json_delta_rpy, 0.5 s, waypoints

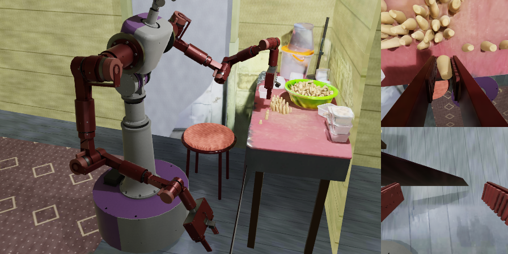R 545 -400 -275, 51 -1 -86, 0 -100 1, 92. L 633 368 78, 0 -1 -100, 0 -100 1, 15. Base. Head 47 47. Camera 797 -1373 804, -30 83 -48, 94 34 0

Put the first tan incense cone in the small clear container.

{"right": {"rotation": {"roll": 0.0, "pitch": 0.0, "yaw": -0.1}}, "left": {"position": {"x": -27.9, "y": 193.0, "z": 0.1}, "rotation": {"roll": 0.1, "pitch": -0.2, "yaw": 5.1}, "grip": 0.14}, "base": {"forward": 0.0, "left": -0.1, "turn_left": 0.0}, "head": {"pan": -0.1, "tilt": -0.1}}
